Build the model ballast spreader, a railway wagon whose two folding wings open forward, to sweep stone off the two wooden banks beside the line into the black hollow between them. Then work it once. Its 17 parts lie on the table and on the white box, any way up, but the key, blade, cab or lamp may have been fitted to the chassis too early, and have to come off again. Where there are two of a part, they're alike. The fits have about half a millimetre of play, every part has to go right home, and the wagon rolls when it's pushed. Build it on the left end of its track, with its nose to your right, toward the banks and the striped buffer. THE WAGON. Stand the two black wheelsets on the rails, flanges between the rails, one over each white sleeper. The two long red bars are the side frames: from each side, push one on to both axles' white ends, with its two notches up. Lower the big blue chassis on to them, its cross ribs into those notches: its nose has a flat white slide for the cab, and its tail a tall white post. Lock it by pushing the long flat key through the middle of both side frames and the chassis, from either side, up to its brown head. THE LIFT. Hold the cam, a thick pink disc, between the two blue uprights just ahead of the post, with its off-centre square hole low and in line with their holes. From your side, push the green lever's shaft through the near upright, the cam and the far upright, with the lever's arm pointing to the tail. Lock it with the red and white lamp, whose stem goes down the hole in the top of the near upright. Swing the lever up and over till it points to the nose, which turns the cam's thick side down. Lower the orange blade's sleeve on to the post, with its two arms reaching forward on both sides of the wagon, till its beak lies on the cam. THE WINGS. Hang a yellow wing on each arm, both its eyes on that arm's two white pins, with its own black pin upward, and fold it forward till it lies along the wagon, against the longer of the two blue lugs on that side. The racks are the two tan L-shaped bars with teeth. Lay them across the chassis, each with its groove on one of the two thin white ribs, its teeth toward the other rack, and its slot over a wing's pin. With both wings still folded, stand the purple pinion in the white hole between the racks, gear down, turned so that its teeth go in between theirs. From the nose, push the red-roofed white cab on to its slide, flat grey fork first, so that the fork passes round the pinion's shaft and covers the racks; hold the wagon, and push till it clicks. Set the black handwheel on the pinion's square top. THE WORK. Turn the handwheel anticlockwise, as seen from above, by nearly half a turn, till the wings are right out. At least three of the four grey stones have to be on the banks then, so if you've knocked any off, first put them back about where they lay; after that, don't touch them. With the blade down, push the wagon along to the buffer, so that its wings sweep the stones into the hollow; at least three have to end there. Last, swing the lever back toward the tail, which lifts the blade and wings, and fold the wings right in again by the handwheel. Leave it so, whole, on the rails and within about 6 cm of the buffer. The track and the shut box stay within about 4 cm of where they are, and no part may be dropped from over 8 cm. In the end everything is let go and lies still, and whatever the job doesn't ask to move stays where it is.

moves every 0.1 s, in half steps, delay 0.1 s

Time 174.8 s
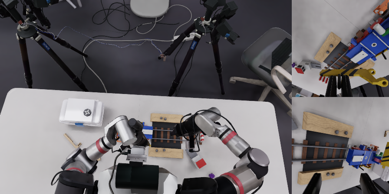C568 R540797309456589491412455484060e600723263 L491795301526596497442519579005e425757269

R604494449517506473500 L500608494462424546496
R590494453509504482500 L500618494466424550496
R549496476505502490500 L476590497478446537496
R516500491 L452558506487466525496e501486524
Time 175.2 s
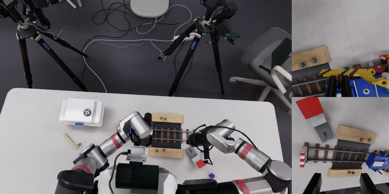C568 R560796299472596502405473483060e610708250 L489817300501598478405508531005e437755273

L466526508495484512496e487488523
L486506505500498506496
hold
hold
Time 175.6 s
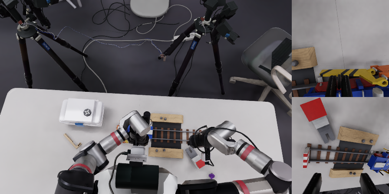C568 R560796299473596502405474483060e610707250 L484822301495596474402501520005e437754276

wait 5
L496500500502502500496
L490500500502504502496
L484502501
L484502503e475486521
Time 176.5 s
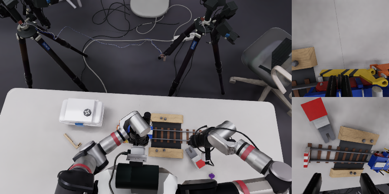C568 R560796299473596502405474483060e610707250 L483822301495597475402500522005e436754276

L486502503e471484525
L484500507
L490500502
L492502502
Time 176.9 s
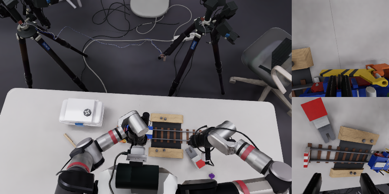C568 R560796299473596502405474483060e610707250 L481822302494597475403500522005e433752279

L494502500e487490513
L496502500e487490513
L496504502
L498508500
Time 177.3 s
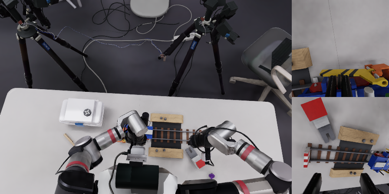C568 R560796299473596502405474483060e610707250 L480822302494597475403500522005e431751280

L498508500
L498508500
L500508500e493490512
L500506500e493490514
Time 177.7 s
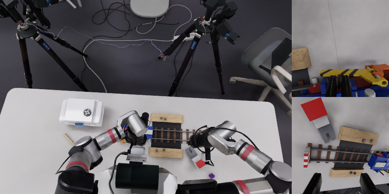C568 R560796299473596502405474483060e610707250 L480823302494597475402500522005e431751281

L494504502
L496502500
hold
hold
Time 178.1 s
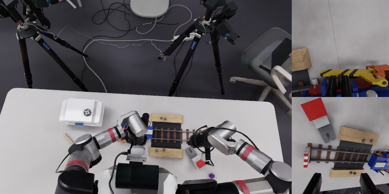C568 R560796299473596502405474483060e610707250 L480824302494597475403500522005e431750282

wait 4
L500506500
L500512500
L500512498
L502510498
L502508498
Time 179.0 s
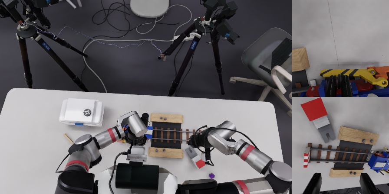C568 R560796299473596502405474483060e610707250 L480826302494597475402500522005e431750282

L502506498
L502504500
hold
hold
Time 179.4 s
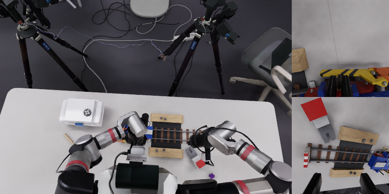C568 R560796299473596502405474483060e610707250 L480827302494597475402500522005e432750282

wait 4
L500500506500490500496
L499500512498482500496
L501498512498480500496
L501498512500482500496
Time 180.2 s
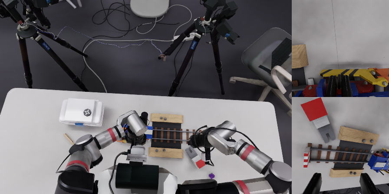C568 R560796299473596502405474483060e610707250 L480827303496597474401499514005e432750282

L500500506500490500496
hold
hold
hold
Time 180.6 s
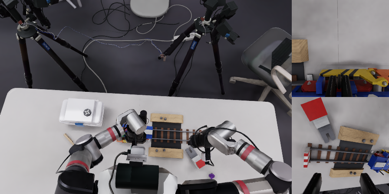C568 R560796299473596502405474483060e610707250 L480827304497597474400499508005e432750282

hold
L500500500500500500514
L500500500500500500512
L500500500500500500508
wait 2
